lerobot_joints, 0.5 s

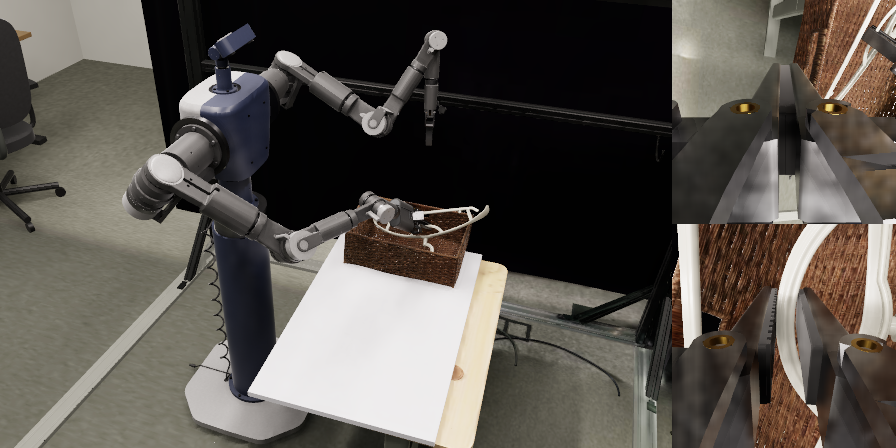R joints -39 106 30 -51 39 40 48, 564 253 104, 42 67 -61, 27 -74 -62, 10. L joints -156 -99 65 -91 21 148 11, 506 463 312, 10 -26 -96, 17 -95 28, 0. Camera 867 -1477 1297, -28 78 -56, 94 34 0
{"right_j1.pos": -39.1, "right_j2.pos": 106.2, "right_j3.pos": 29.7, "right_j4.pos": -51.2, "right_j5.pos": 38.8, "right_j6.pos": 39.8, "right_j7.pos": 47.8, "right_grip.pos": 14, "left_j1.pos": -155.9, "left_j2.pos": -98.9, "left_j3.pos": 64.9, "left_j4.pos": -91.3, "left_j5.pos": 20.7, "left_j6.pos": 148.0, "left_j7.pos": 11.5, "left_grip.pos": 0}

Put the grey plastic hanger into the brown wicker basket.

{"right_j1.pos": -40.5, "right_j2.pos": 106.2, "right_j3.pos": 29.2, "right_j4.pos": -50.2, "right_j5.pos": 38.5, "right_j6.pos": 38.1, "right_j7.pos": 47.2, "right_grip.pos": 0, "left_j1.pos": -155.9, "left_j2.pos": -98.9, "left_j3.pos": 64.9, "left_j4.pos": -91.3, "left_j5.pos": 20.7, "left_j6.pos": 148.0, "left_j7.pos": 11.5, "left_grip.pos": 0}
